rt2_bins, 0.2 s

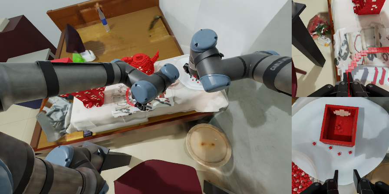R 561 -54 99, 28 -10 -96, -45 -89 -4, 31. L 343 231 55, -20 55 -81, 95 32 -2, 5. Camera 121 27 654, 42 25 -88, 27 -95 -14

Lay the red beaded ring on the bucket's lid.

0 121 134 128 133 139 130 162 129 126 128 128 129 108 254
